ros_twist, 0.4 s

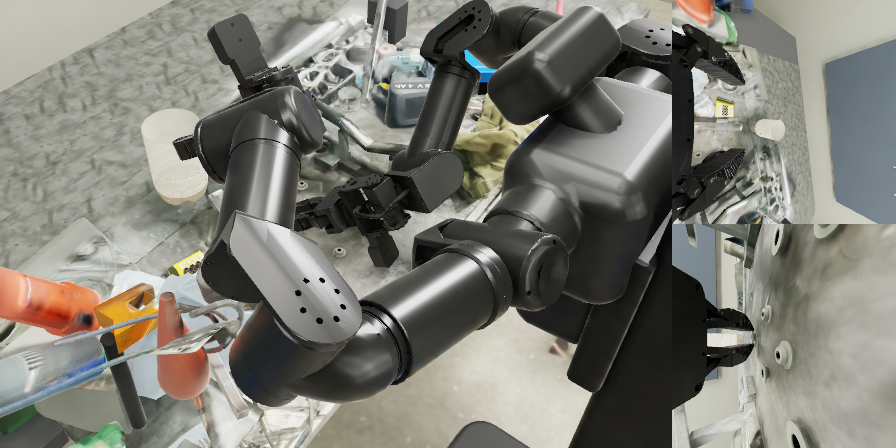R 506 21 22, 82 10 -56, -11 99 0, 23. L 474 217 360, 80 -14 -59, -17 -99 0, 105. Camera -197 774 1005, 44 -56 -70, -78 -62 0

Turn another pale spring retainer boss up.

right_twist: {linear: {x: -0.120, y: -0.032, z: 0.053}, angular: {x: 0.00, y: 0.02, z: 0.43}}
right_gripper: {position: 0.012}
left_twist: {linear: {x: 0.000, y: 0.000, z: 0.000}, angular: {x: 0.00, y: 0.00, z: 0.00}}
left_gripper: {position: 0.105}
